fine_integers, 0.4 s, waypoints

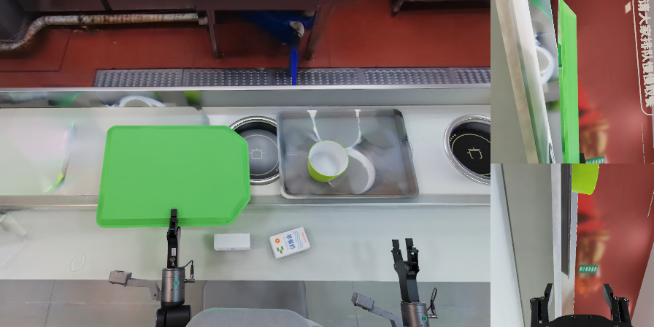R 246 -388 132, 99 -3 11, -11 1 99, 69. L 337 207 167, 99 0 16, -16 -11 98, 5. Camera 140 9 949, 39 1 -92, -2 -100 -2
24559,-38788,13231,11324,11097,12288,6915,33683,20724,16731,11626,10487,13663,518

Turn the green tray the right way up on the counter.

24563,-38793,13236,11329,11080,12282,7040,34516,21475,24196,10608,7705,18310,0
